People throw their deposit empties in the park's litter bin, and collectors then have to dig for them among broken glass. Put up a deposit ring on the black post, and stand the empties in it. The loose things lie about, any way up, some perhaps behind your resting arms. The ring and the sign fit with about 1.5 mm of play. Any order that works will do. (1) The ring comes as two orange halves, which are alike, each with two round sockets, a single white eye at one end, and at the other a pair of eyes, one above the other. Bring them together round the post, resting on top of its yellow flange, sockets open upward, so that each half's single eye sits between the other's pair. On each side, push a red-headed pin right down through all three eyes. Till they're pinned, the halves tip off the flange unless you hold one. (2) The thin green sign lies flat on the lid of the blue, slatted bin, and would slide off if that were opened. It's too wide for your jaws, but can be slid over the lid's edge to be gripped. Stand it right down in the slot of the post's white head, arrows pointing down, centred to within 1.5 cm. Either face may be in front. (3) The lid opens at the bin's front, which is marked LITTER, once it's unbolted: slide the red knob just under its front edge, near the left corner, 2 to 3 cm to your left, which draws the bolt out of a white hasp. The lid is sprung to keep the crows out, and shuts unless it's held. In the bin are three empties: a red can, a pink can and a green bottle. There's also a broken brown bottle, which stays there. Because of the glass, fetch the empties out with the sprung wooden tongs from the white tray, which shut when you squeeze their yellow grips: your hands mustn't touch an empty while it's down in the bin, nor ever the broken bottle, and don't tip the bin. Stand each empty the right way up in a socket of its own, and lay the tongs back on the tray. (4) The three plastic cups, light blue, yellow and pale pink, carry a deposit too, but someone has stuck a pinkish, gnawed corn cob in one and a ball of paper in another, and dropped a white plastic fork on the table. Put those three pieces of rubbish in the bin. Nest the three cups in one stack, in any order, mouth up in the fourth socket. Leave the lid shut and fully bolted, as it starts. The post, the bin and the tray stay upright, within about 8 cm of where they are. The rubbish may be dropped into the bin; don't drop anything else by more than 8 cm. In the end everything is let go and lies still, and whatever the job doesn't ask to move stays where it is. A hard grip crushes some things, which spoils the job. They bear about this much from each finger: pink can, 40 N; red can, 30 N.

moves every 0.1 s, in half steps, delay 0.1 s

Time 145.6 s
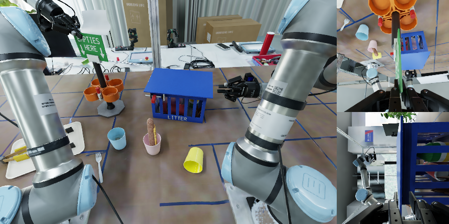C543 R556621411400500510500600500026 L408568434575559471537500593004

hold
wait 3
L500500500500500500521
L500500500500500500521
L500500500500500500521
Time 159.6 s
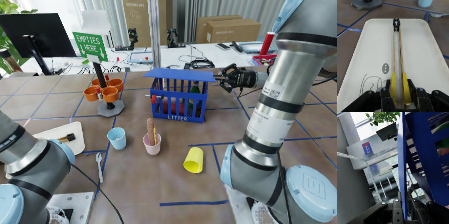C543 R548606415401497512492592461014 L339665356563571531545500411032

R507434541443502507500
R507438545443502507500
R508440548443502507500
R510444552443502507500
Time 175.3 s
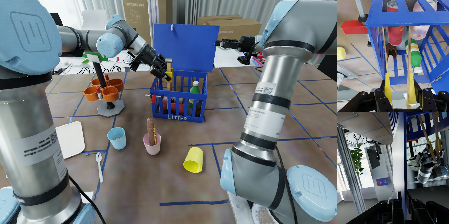C543 R556585457400498510491480402013 L503610419570571491518495598048

L500516500
L500514500
L498514499
L498514499
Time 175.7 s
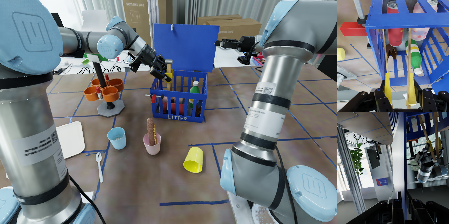C543 R556585457400498510491480402013 L503611419570571491518495598048

L498514499
L499514502
L499514502
L500514500
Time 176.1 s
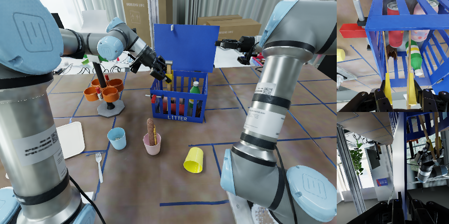C543 R556585457400498510491480402013 L503612419570571491518495598048

L500514500
L500514500
L500512500500500500460
L500510500500500500460
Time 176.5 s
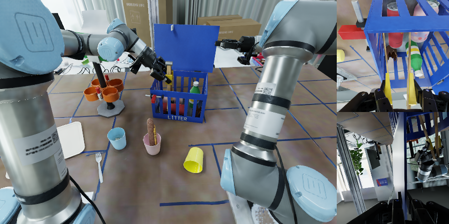C543 R556585457400498510491480402013 L503613419570571491518495598048

L500508500500500500460
L500508500
L498506499499500502460
L498506499499500502460
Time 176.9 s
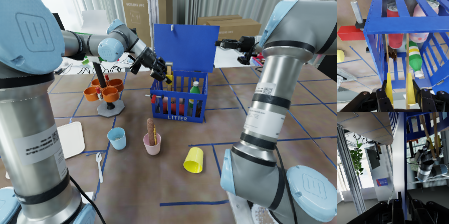C543 R556585457400498510491480402013 L503613419570571491518494598044

L498504499499500502460
hold
hold
hold
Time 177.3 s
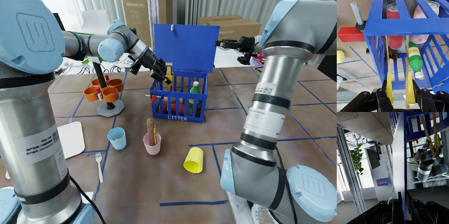C543 R556585457400498510491480402013 L502614419569571491518495598043

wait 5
L502482501
L502462501
L502438501
L502416501
L503386502
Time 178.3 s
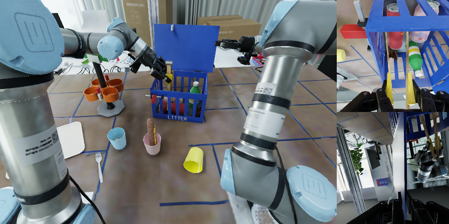C543 R556585457400498510491480402013 L502611419569572490518496598043

L504362505
L504340505
L506326506
L504316505
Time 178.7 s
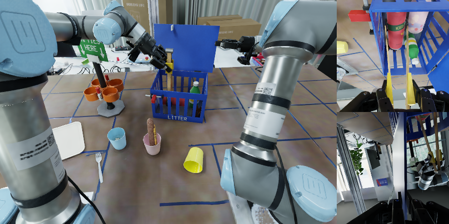C543 R556585457400498510491480402013 L503596419569572490518496598043

L503356502
L502354501
L479358497508504507490
L457350492513508514490
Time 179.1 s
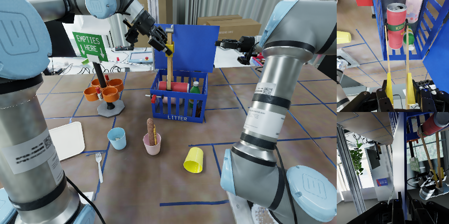C543 R556585457400498510491480402013 L503578420569572490518496598043

L424360485520514525490
L397374479525518533490
L397398479524518534490
L402418479524516532490
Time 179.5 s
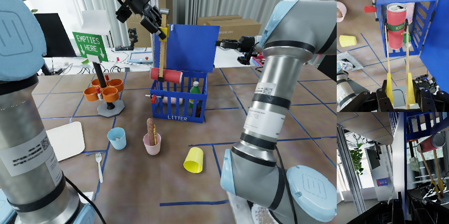C543 R556585457400498510491480402013 L496561419562578492524491597043

L430444486517512523490
L453464490513508514490
L473478494507504508490
L486486497
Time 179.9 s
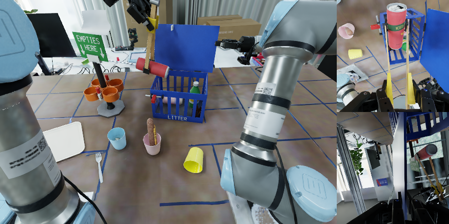C543 R556585457400498510491480402013 L487554417553585495530487594043

L494492499
L496494500
L497494501
L498496499
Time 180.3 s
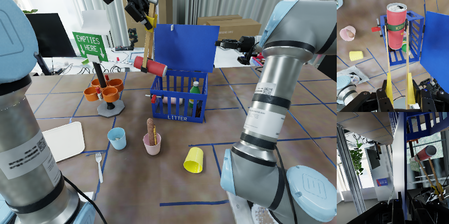C543 R556585457400498510491480402013 L486553416552585496531486594043

hold
hold
hold
L499504493502502501490
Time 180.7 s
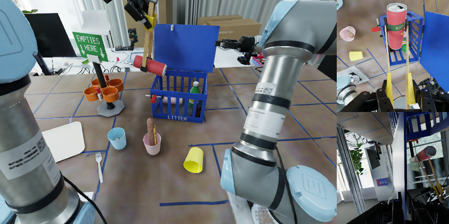C543 R556585457400498510491480402013 L485553416552586496531486594043

L496514475505504507490
L486524447513510518490
L475538413520516530490
L460552379527520542490
L442564353535524552490
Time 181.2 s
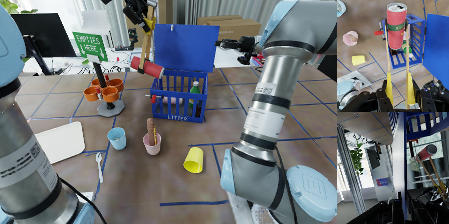C543 R556585457400498510491480402013 L484555411546589498535484592043

L423576335540528559490
L403582325546528565490
L388586323550528567490
L376588328550526567490
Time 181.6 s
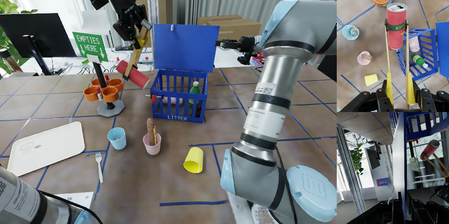C543 R556585457400498510491480402013 L475563392524597509549479585043

L372584339549524564490
L374580356546520560490
L383570377541516553490
L400558400536512543490
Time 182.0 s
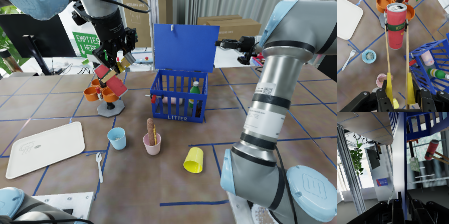C543 R556585457400498510491480402013 L460573372500596528563478574043

L424544428526510531490
L450528454519506520490
L471518474509504512490
L486510488505502507490
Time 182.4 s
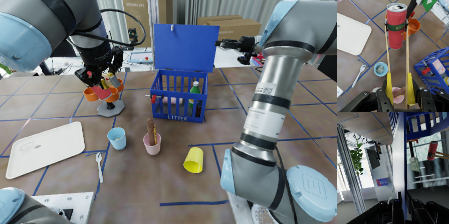C543 R556585457400498510491480402013 L450579362488591540569479569043

L494506494
L498504499
L500502500
L501508507501500503490
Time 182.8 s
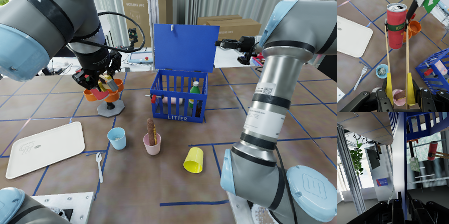C543 R556585457400498510491480402013 L449580361486590542570479568043

L503524527505502507490
L505550553511506518490
L508578576518508529490
L509600590524512539490
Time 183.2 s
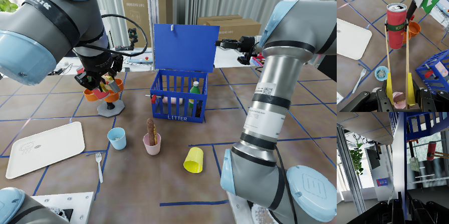C543 R556585457400498510491480402013 L449581363484589543571480568043

L509616590527512545490
L509618578528512548490
L507612561529510546490
L504596541526508540490
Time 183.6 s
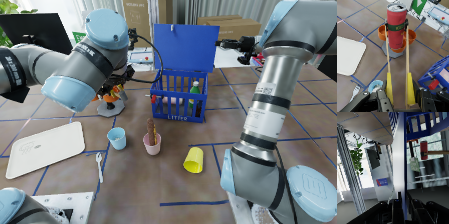C543 R556585457400498510491480402013 L450595374471579554578486562043

L501572526522506531490
L499548513514504519490
L499528506508502511490
L501516503503502506490
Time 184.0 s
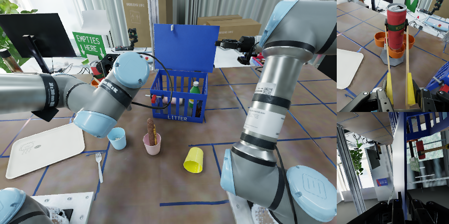C543 R556585457400498510491480402013 L451604378462569562581492558043

L501508503
L502504501
hold
hold
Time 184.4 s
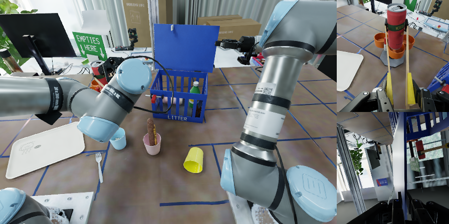C543 R556585457400498510491480402013 L451606379461567563581493558043

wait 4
L499502502
L501502503
L500504504
L502504505
L502506505
L502506505
L502506505
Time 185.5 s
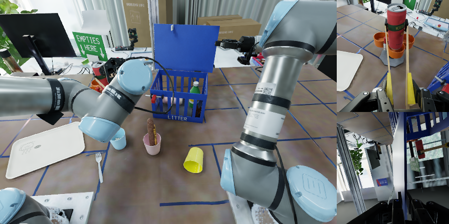C543 R556585457400498510491480402013 L451607379461567563582493557043

L502504505
L502504505
L500506504
L502506505501500503490
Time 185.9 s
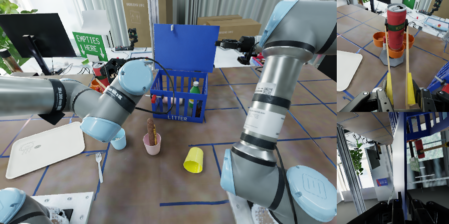C543 R556585457400498510491480402013 L451607380461567563582493557043

L500506504
L500506504
L500506504
L502506505
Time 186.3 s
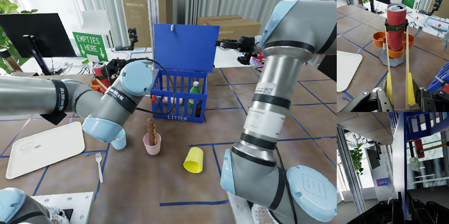C543 R556585457400498510491480402013 L451608380461567563582494557043

L501506503
L501506503
L501506503
L499508502
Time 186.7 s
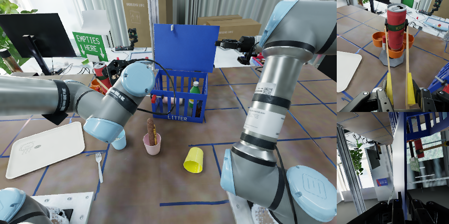C543 R556585457400498510491480402013 L452609381461567563582494557043

L499508502
L499508502497500501490
L499508502
L499508502
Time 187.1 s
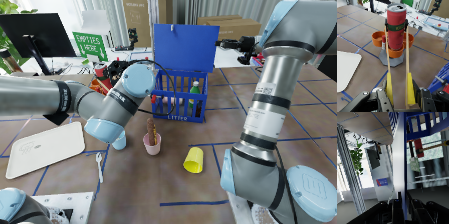C543 R556585457400498510491480402013 L452609381461567563582494557043

L500508500
L499508502
L499508502
L499508502
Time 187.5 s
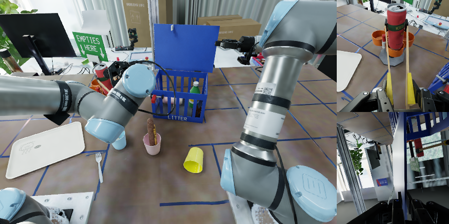C543 R556585457400498510491480402013 L452611381461567562582495557043

L499508502
L498508499
L498510499
L498510499
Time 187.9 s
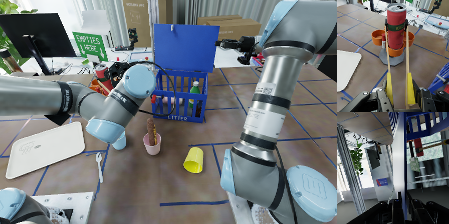C543 R556585457400498510491480402013 L452611381461568562582495557043

L500508500
L499508502499500502490
L499508502
L499508502
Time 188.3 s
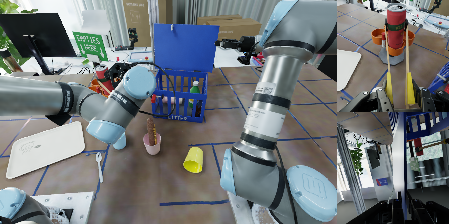C543 R556585457400498510491480402013 L452612381460568562582495557043

L499508502
L499508502
L498508499497498501490
L498508499
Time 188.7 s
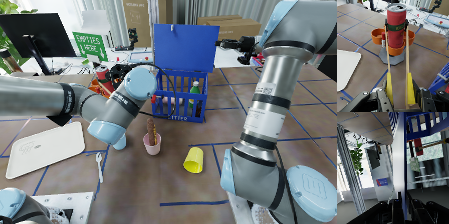C543 R556585457400498510491480402013 L452613381460568562582496557043

L498508499
L499508502
L499508502
L499508502
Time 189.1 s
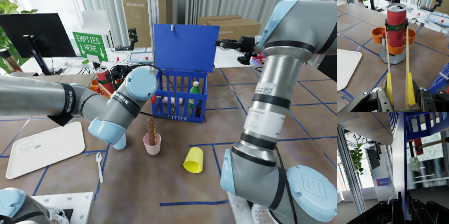C543 R556585457400498510491480402013 L452614381460568561582497558043

L499508502
L499508502
L500508500
L498510499
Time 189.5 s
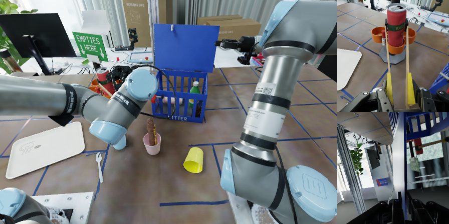C543 R556585457400498510491480402013 L452615381460568561582497558043

L498508499
L498508499
L499508502497500501490
L499508502
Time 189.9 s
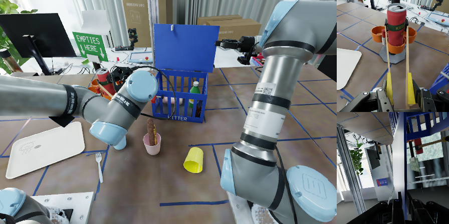C543 R556585457400498510491480402013 L452616381460568561581497558043

L499508502
L499508502
L499508502
L499508502
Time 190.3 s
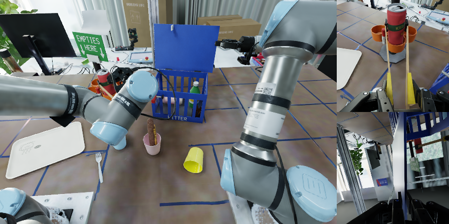C543 R556585457400498510491480402013 L452617381459569560582498558043

L499508502
L500506500
L498504499
hold
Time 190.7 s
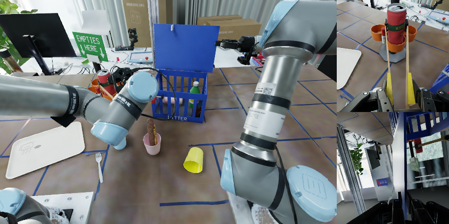C543 R556585457400498510491480402013 L452618382459569560582498558043

hold
hold
L500502500500500500514
L500500500500500500507
L500500500500500500507
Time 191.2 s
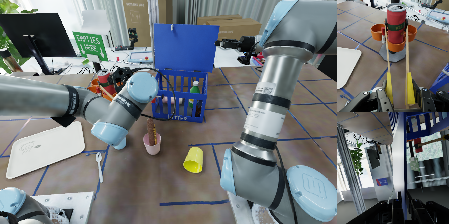C543 R556585457400498510491480402013 L452618382459569560582498558043

L500500500500500500507
L500500500500500500507
hold
hold
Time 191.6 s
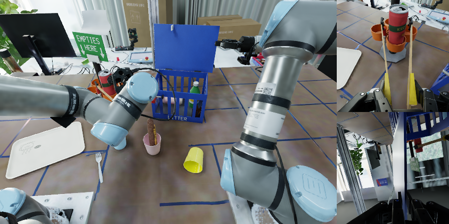C543 R556585457400498510491480402013 L452618382459569560582498558051

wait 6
L510488487
L520478472
L543452451499500497500
L566430436498498495500
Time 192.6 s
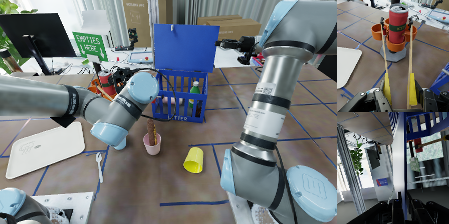C543 R556585457400498510491480402013 L453617380459569560582498558051

L590414461491494483500
L610404493483490472500
L623400525478486462500
L629398547473484455500
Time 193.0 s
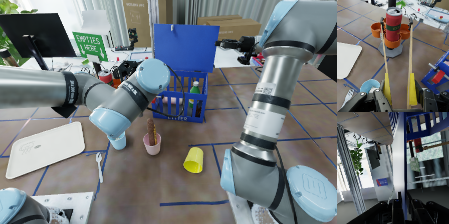C543 R556585457400498510491480402013 L462608376462573557580495560051

L633398561469482453500
L634400568468482450500
L635398573468482450500
L602422555476486461500
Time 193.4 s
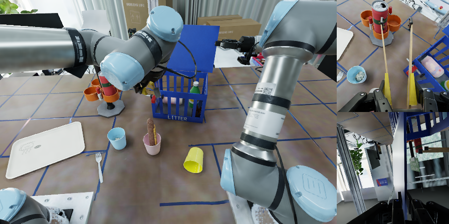C543 R556585457400498510491480402013 L479596383474586545574488566051

L604422556476486461500
L606422557476484461500
L617414565472484457500
L624408569471482454500
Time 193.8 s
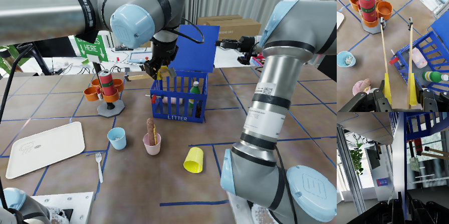C543 R556585457400498510491480402013 L492587390487593534567483572051

L627406571469482453500
L613416563473484458500
L598428555477486464500
L566450537484490475500
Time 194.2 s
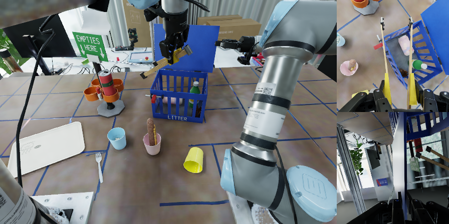C543 R556585457400498510491480402013 L507576398503597522558480579051

L542468523491494483500
L523482513496496491500
L510492506
L505496503
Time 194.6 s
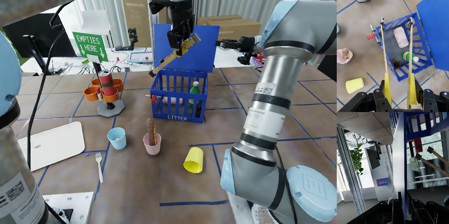C543 R556585457400498510491480402013 L513571402511598517554479582051

hold
hold
L505504503497500498500
L519514515491496491500
L540526531482490479500
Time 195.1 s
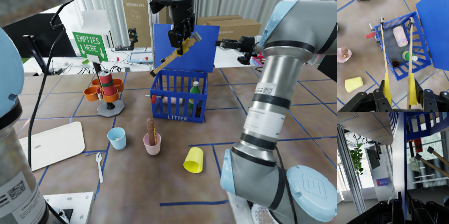C543 R556585457400498510491480402013 L514571402512598517553479582051

L564538554472484464500
L582544575464478450500
L594546594456472439500
L598540612451468431500
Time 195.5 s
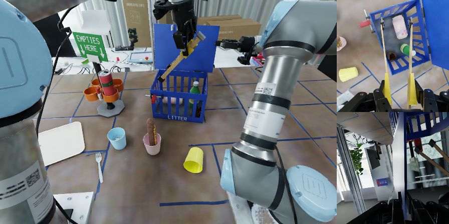C543 R556585457400498510491480402013 L521575408524597508546482587051

L593532625449466428500
L579522629450468429500
L563512625455470433500
L546504610461476442500
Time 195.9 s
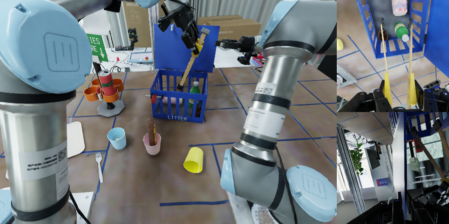C543 R556585457400498510491480402013 L532579422551586494529490595051

L530500586470482456500
L516498557480488470500
L508498534489494482500
L504498518495496493500
